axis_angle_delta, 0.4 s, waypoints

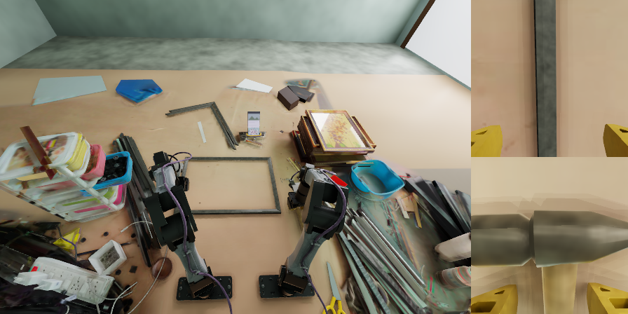R 308 -264 14, -11 0 -99, 6 -100 -1, 40. L 392 303 78, 32 0 -95, -1 -100 0, 60. Camera -81 62 850, 65 -4 -76, -3 -100 3

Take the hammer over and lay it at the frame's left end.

right position: -0.1 0.0 -0.2; rotation: 0.38 0.66 0.65 0.4; gripper: 3.6
left position: 0.0 0.0 0.0; rotation: 0.29 -0.50 0.81 0.3; gripper: 6.0
